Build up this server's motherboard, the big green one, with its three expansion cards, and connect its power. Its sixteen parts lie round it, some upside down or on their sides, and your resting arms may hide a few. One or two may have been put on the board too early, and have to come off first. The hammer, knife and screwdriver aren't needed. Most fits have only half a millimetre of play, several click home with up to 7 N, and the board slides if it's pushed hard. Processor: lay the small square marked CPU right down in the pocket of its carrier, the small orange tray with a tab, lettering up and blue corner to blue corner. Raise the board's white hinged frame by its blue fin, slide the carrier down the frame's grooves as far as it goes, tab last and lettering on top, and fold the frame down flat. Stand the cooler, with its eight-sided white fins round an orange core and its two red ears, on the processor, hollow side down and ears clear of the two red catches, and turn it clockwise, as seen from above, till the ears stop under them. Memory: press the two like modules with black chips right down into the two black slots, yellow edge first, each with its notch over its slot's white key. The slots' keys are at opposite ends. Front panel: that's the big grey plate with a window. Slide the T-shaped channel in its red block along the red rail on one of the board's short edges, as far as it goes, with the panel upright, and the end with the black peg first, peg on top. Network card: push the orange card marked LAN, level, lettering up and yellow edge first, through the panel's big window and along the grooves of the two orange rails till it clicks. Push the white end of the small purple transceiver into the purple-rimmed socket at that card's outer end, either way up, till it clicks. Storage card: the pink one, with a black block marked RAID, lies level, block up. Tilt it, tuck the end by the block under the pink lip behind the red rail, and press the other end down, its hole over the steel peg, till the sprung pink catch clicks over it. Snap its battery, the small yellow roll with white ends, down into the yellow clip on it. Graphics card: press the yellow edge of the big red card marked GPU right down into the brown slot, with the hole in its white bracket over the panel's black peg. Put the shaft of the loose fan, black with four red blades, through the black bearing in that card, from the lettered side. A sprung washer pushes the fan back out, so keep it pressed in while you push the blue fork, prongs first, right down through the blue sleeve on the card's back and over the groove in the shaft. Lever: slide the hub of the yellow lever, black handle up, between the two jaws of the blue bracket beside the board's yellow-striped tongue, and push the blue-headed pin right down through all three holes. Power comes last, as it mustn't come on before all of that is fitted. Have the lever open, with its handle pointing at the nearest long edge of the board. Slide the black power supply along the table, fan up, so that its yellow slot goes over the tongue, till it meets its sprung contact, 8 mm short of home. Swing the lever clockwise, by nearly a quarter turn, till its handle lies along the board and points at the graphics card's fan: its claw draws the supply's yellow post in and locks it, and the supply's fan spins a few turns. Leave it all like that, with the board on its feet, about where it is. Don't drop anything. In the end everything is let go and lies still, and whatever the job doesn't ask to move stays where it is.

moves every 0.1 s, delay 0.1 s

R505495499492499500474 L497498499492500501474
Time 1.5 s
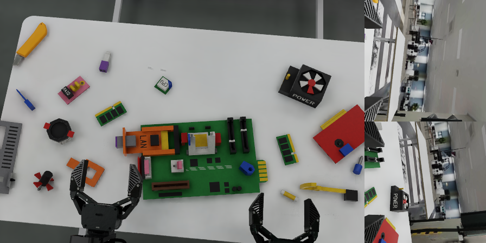C572 R558757293509507599599513490103e558700167 L458744312509483598599489489103e439707188

R510490498484499500474 L495496497485501502474
R514481497483499500478e535472468 L493489494483501503478e457470468
R513481496483499501490e545476477 L492490494483501503490e450469478
R508480498483497500500 L499488494483503502500
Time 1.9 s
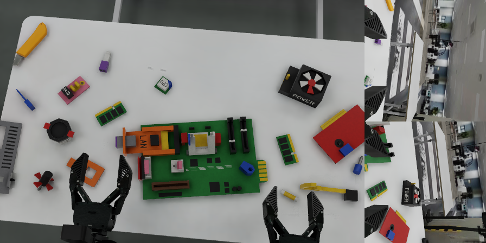C572 R563755293509529595599511487078e565693159 L455743311509504600599491492077e430699179

R508480498483498501500 L499490494483502502500
R512480499483499500500e534492501 L495488496483501503500
R513480499483498500500e535499510 L493489497483501503500e470480499
R512479502484497499500 L494487497484501502500e471485505
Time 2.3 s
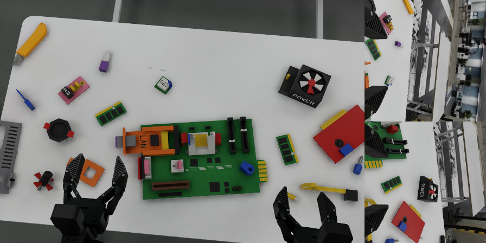C572 R566751290506555583599510487077e577689157 L453742309510531594599491492077e417690175

R515478504484498499500 L494488497484502503500
R516477505485499499500 L494488498483502503500
R519475507486499498500e490547562 L493487500484501503500
R519477507485499499500e495547584 L492485502485501504500
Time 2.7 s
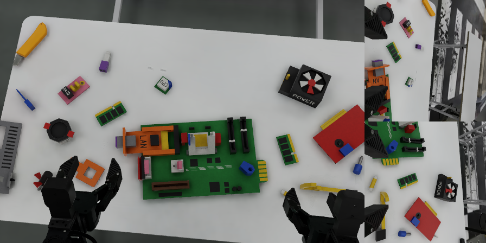C572 R569746288502576566599508488077e581698169 L451740306510556582599492493077e408688179

R522478508484499499500e546519578 L491485503485501504500
R522478506481498499500e589487570 L490484505486501504500
R526477501476497499500e621454568 L489484506486501503500
R530478496471498498500e628426571 L488486507486500503500e475507566
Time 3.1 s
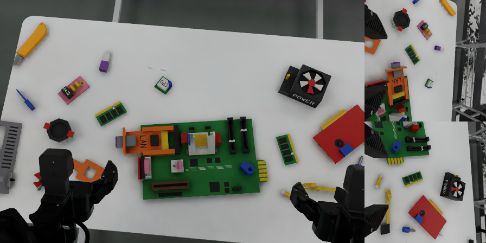C572 R571740290500584554599508489077e592702190 L449737303509576564600495492077e407696195

R535482491468499496500e614410571 L488489506484500503500e450480565
R536485491470500495500e583410565 L489493501481501504500e443462563
R532486497476500495500e547426553 L490495499482502505500
R520488500482499497500 L492496498484502504500
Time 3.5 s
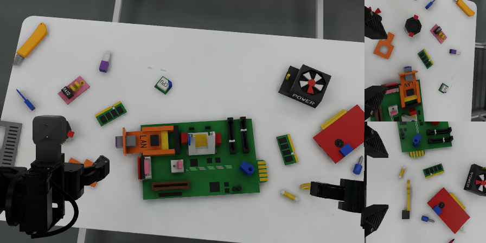C572 R580733287498598519599504490077e627676212 L446733304507590544600496493077e392690219

R515489501486499498500 L493497499486501503500e470453541
R511491502490499499500 L494497500489500503500e475453534
R508494503495500499500 L492497499488501504500
R504498502 L494497497486501502500
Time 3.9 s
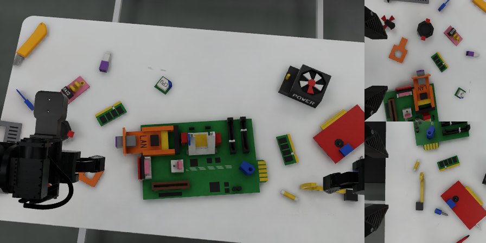C572 R584729287499600501600501491077e632662225 L444731302504597525600498492077e381674235

Re503486503 L493496501489500502500e496477525
Re504484502 L494496501490500502500e497477525
R502499501 L493495499488501503500
L494496499489501503500
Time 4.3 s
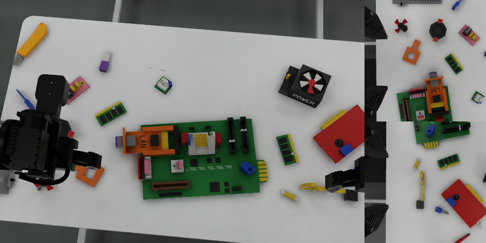C572 R585729287500600500600500490077e633657226 L442730301502600507600499491077e380666245

L495497502495500502500
Re502491501 L497499502
Re502491501
R502499501
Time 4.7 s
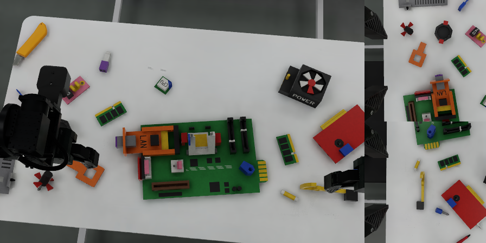C572 R585729287499600499600500490077e633657227 L440729301500600501600500491077e381661250

hold
hold
L499510502507501499500
L499519504515502497500
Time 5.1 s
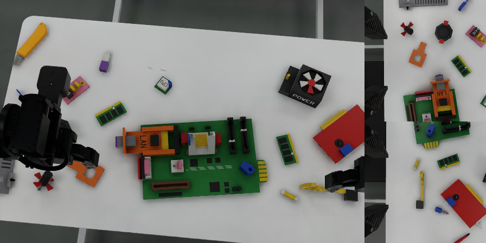C572 R585729287500600500600500490077e634656227 L440730302500600503600500491077e380660249

L498521500517506497495
L498520498516509498495
L499519497514511498500
L500519496512512498500
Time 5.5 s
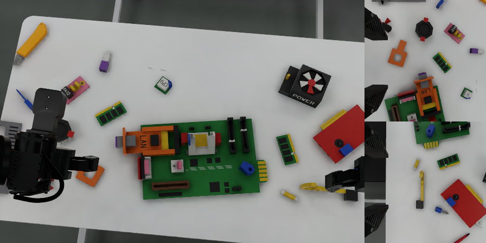C572 R585729287500600500600500490077e634656227 L440737305507596527598498482073e375648241

L499520495511513499500
L500520494510514499500
L500519494508516499500
L500518495507516500500
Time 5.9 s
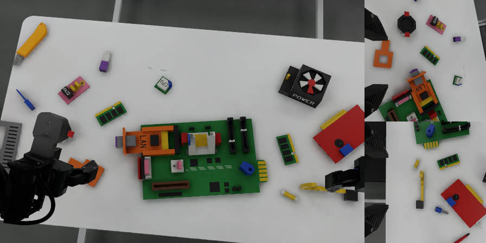C572 R585729287500600500600500490077e634656227 L440744306516589542593501462072e374639237

L499517497507516500500
L498517497506517500500
L496517497505517502500
L497516499505517502500
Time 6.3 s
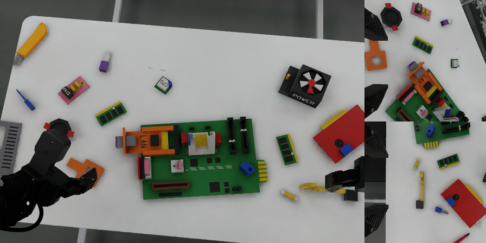C572 R585729287500600500600500490077e634656227 L440750306528584546580506441072e374638237

L499516499504517502500
L498516499503517503500
L499514500502517504500
L499514501502517504500
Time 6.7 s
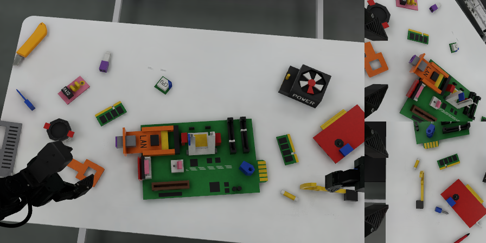C572 R585729287500600500600500490077e634656227 L440756306536583543562513422072e374641237

L500512502501517505500
L499512502501517505500
L500510504501517505500
L499512503500517506500
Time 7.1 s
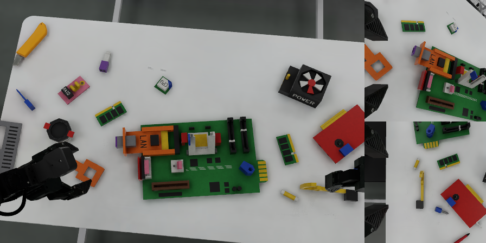C572 R585729287500600500600500490077e634656227 L440761306540585534538518409072e374646237

L500511504500517507500
L500510505500516508500
L500509505499515508500
L501509505499515508500
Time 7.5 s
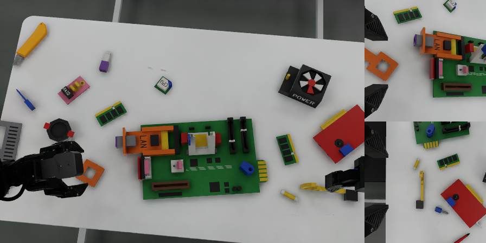C572 R585729287500600500600500490077e634656227 L439766305538590522512519402072e375654238

L500509506499515509500
L501509504498515509500
L501510503498515510500
L501510503498514511500
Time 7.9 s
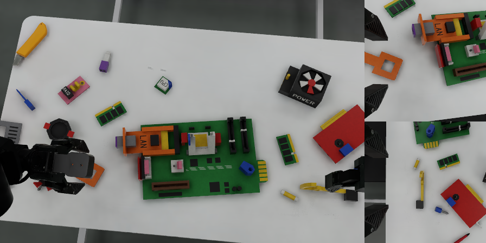C572 R585729287500600500600500490077e634656227 L438770306528595512486516402072e378663240

L502510502497514511500
L502509503497513511500
L501510503498513512500
L502510503498513513500
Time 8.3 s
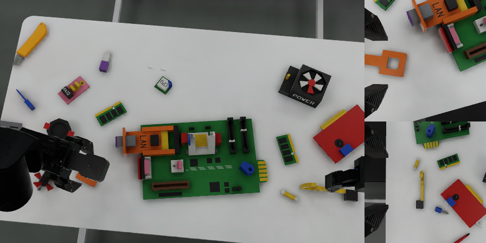C572 R585729287500600500600500490077e634656227 L437774307512599503465507407072e382671244

L503513501498508508500
L504513502500504503500
L500513501
L501510500
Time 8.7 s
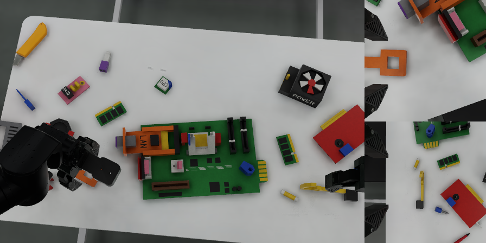C572 R585729287500600500600500490077e634656227 L437779307502600501455502411072e386677248

L501508500499501501500
L501508501
L502508501
L500508500500501501500
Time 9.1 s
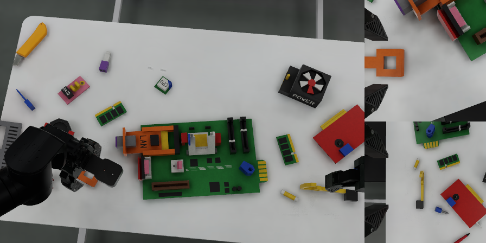C572 R585729287500600500600500490077e634656227 L438782307501600500454500411072e388679248

L501506500
L502503500
hold
hold
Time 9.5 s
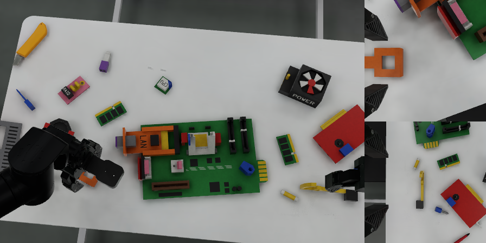C572 R585729287500600500600500490077e634656227 L438784307500600500453500412072e389680249

hold
L501511500
L500521499
L500520498
L499513498
L500506499
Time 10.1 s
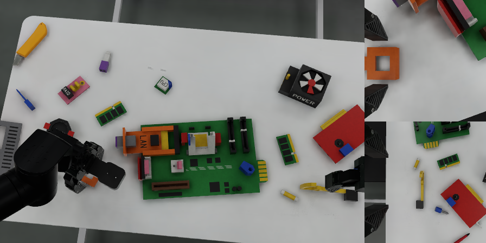C572 R585729287500600500600500490077e634656227 L438790307500600500453500412072e391682249

L500502499
L500501500501500500472
L500501500501500500472
L500501498500500500478
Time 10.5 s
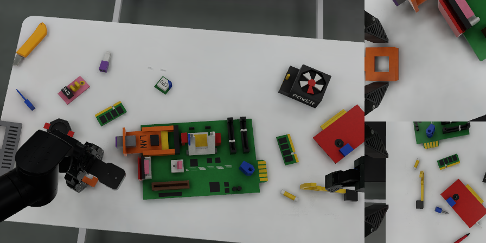C572 R585729287500600500600500490077e634656227 L438791308500600501453501412061e391683249

L500500498500500500490
L501500498500500500490
L501500499500500500490
L500489500
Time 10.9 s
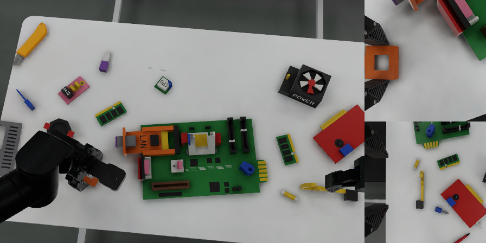C572 R585729287500600500600500490077e634656227 L438791307500600501453501412055e391682249

L500477500
L500466502
L501459505
L501473505
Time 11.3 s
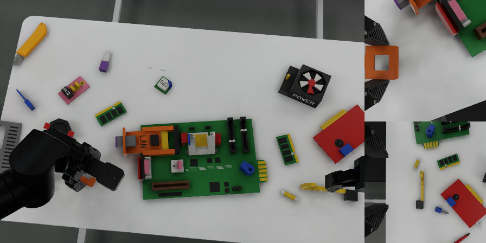C572 R585729287500600500600500490077e634656227 L438782306500600499453499412055e388679249

L501489504
L500498501
Le501504498
Le501504498
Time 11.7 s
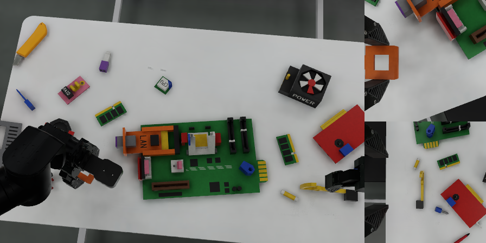C572 R585729287500600500600500490077e634656227 L438778307500600500453500412055e386676248

L501499502
hold
hold
hold
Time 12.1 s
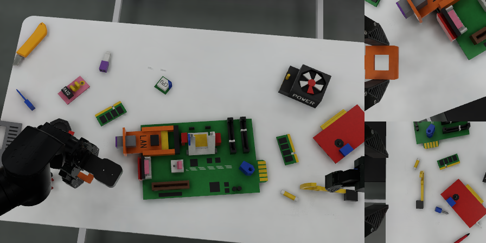C572 R585729287500600500600500490077e634656227 L438778307500600501453501412055e386677248

hold
hold
R490502504504495505500 L510494501496498494490
R480503508509491510500 L520489502492496487490
R477504507510490511460 L523484507492495485490
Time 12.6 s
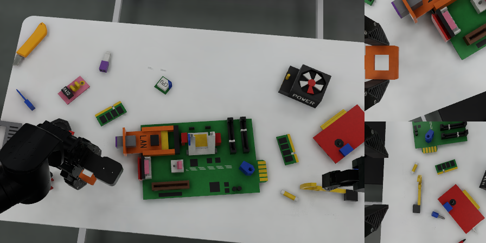C572 R582729289494600504600506495077e634655226 L441777306507600495455499411055e387677248

R478504506509489511460 L522483508492494485490
R477505506509489512466 L523484507492494484490
R478505507509490512485 L522485508492494485490
R477505506509489511495 L522485507492494485490
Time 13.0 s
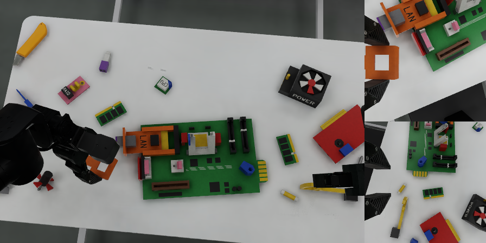C572 R572731293475595517597523512039e635654223 L451770307530594484461497408055e388678250

R477505506509489511500 L524484506492494484490
R476505505509489512500 L522484506491494485490
R477505506509490512500 L523485505491494485490
R476505505509490511500 L524485506492494484490
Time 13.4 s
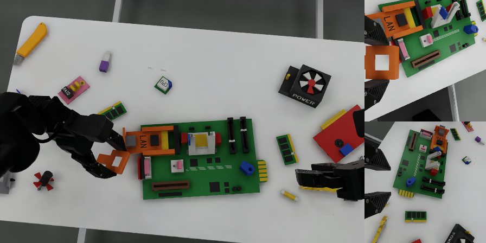C572 R562732297456586525588535532036e635654221 L461764308551582475468492406055e391681252

R476505505509490511500 L523485505492495484490
R475505505509489512500 L522486504491495485490
R475506505508489512500 L523486504491494485490
R476508505508490512500 L524485504491494485490
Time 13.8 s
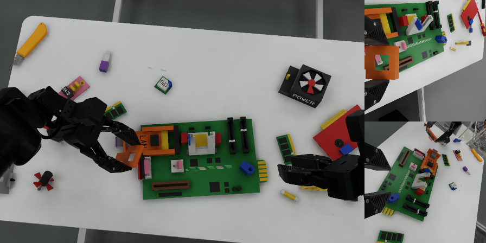C572 R552733301439574528575542551036e635657219 L471757310570565471472487405055e396686254

R476507506508490512500 L523486504491494484490
R476508505508490512500 L523486504491494484490
R476507507509491513500 L523486503491494485490
R477508506508491513500 L524485504491495485490
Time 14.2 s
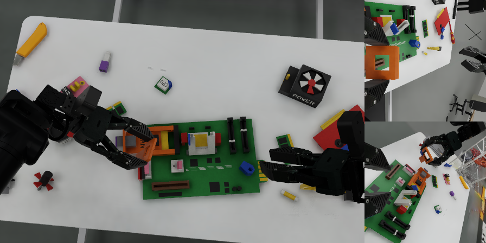C572 R542735304423558527557545568036e632665220 L481751311585543470476480405055e402691255

R477508506508490512500 L524485504491495484490
R477507508509490512500 L523486504491494484490
R477506509509490512500 L523486503490494484490
R477507509509491512500 L523486503490494485490
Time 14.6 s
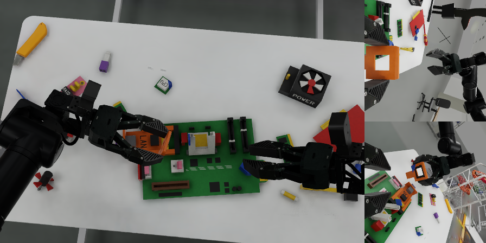C572 R533737306410539520537544582036e626677222 L491744313594518473478473406055e409697255

R477506510509491512500 L523486503491495485490
R487505507504495507500 L513492502495497491490
R497503505 L512493502495497492490
R501501502 L513490504494496490490
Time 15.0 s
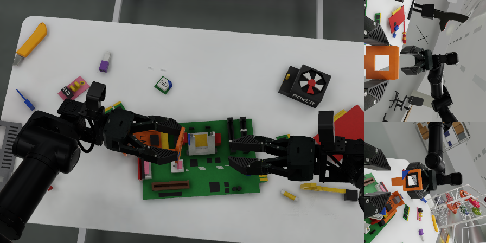C572 R525738309404526513523539589036e618687227 L499739314597498477478467408055e416701254

L515491501494497490490
L508495501497498495490
L505496502497498496490
L506495502497498495490
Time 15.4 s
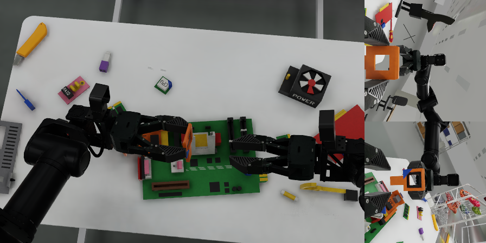C572 R526738309404526514523539589036e618687227 L503736314597487482478463410055e420704253

L508495501497498495490
L507496501497498495490
L506496501497498495490
L506496501497499495490
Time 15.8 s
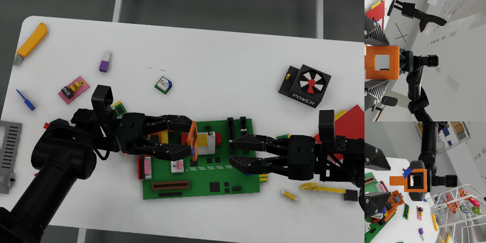C572 R526738309404526514523540589036e618687227 L506735315597479485478461411055e423705253

L505496501498499496490
L503497501
L500498501
hold
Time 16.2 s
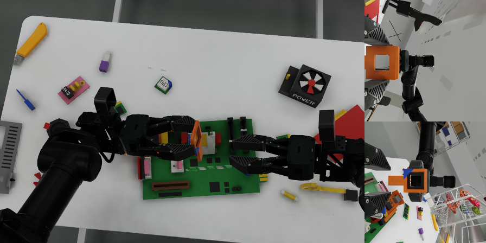C572 R526738309404526514523540589036e618687227 L508734315596475486477460411055e425706252

hold
R486503501
R476506503
R475506502
R481505503
R484505503
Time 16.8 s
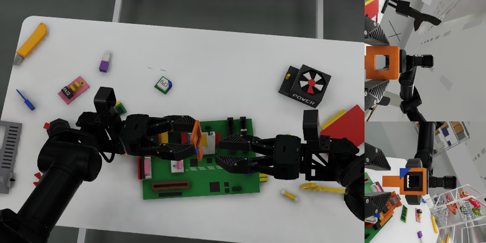C572 R518740310404525514523540589036e614690229 L508733315596475486477460411055e425706252

R486504502
R489504501
R491503501
R493503502
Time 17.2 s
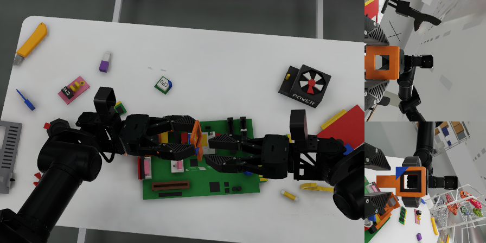C572 R512742311404525513523540589036e612692231 L508733315596475486477460411055e425706252

R496502502
R496502501e495505499
R494502501e494506499
R493501501
